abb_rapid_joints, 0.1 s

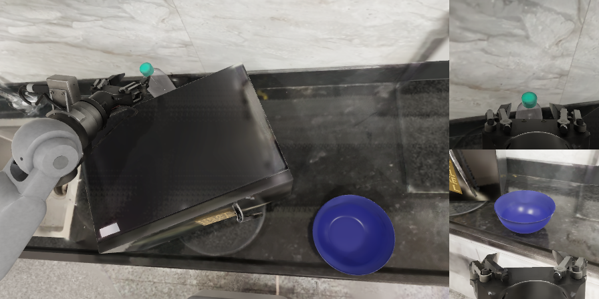R joints -131 53 110 123 51 -33 -53, 300 -435 116, 76 33 -56, 40 -92 0, 88. L joints 125 65 -98 -59 -133 39 -29, 821 142 278, 77 -11 -63, -14 -99 0, 65. Camera 476 -193 885, 27 18 -95, 5 -98 -17
T_ROB_R: MoveAbsJ [-131.4,52.7,110.3,123.4,50.7,-33.2,-52.7], vmax, fine, tool0;
T_ROB_R: g_MoveTo 87.8;
T_ROB_L: MoveAbsJ [124.5,65.3,-98.4,-58.9,-133.3,38.8,-29.0], vmax, fine, tool0;
T_ROB_L: g_MoveTo 64.7;

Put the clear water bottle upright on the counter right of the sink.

T_ROB_L: MoveAbsJ [125.5,66.4,-98.1,-56.7,-132.7,38.6,-27.7], vmax, fine, tool0;
T_ROB_L: g_MoveTo 65.8;
